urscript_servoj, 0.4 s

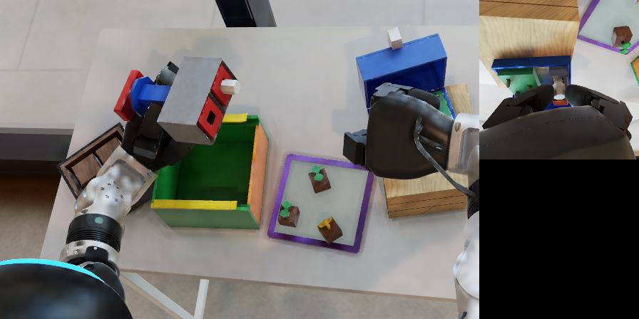R joints -64 -55 79 46 -79 -24 -72, 369 -163 117, 55 13 -83, -24 97 0, 13, tips -19 80 126, -19 97 121, -51 43 53. L joints -43 -1 37 54 -23 21 -55, 359 81 218, -8 -39 92, 98 -22 -1, 19, tips 19 69 125, 15 90 124, 47 33 51. Camera 1 -199 854, 40 25 -88, 12 -97 -23
servoj([-1.1183, -0.9526, 1.3860, 0.8089, -1.3779, -0.4127, -1.2542]) # right
rq_move(223) # right
set_thumb([-0.019, 0.080, 0.126]) # right
set_index([-0.019, 0.097, 0.121]) # right
set_middle([-0.051, 0.043, 0.053]) # right
servoj([-0.7580, -0.0194, 0.6505, 0.9352, -0.4004, 0.3676, -0.9599]) # left
rq_move(205) # left
set_thumb([0.019, 0.069, 0.125]) # left
set_index([0.015, 0.090, 0.124]) # left
set_middle([0.047, 0.033, 0.051]) # left

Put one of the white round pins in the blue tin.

servoj([-1.1181, -0.9526, 1.3867, 0.8088, -1.3846, -0.4104, -1.2577]) # right
rq_move(153) # right
rq_move(255) # left
set_index([0.015, 0.091, 0.124]) # left
